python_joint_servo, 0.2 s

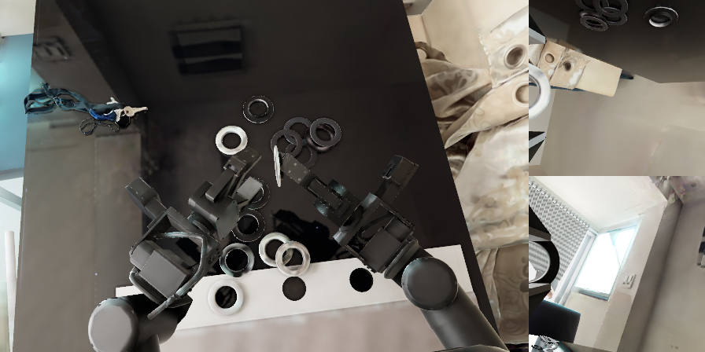R joints 12 -15 17 -103 -77 18 34, 392 -18 195, 63 71 32, 45 0 -89, 42. L joints 17 1 2 -118 108 43 26, 396 37 191, 69 -70 -16, 21 -1 98, 80. Camera 152 52 843, 33 -4 -94, -12 -99 0
right.servo_j([0.213, -0.253, 0.303, -1.792, -1.337, 0.311, 0.600])
right.gripper.move(0.042)
left.servo_j([0.301, 0.023, 0.032, -2.060, 1.889, 0.747, 0.447])
left.gripper.move(0.080)

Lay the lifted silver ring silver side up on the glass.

right.gripper.move(0.030)
left.servo_j([0.294, 0.060, -0.072, -2.074, 1.861, 0.637, 0.429])
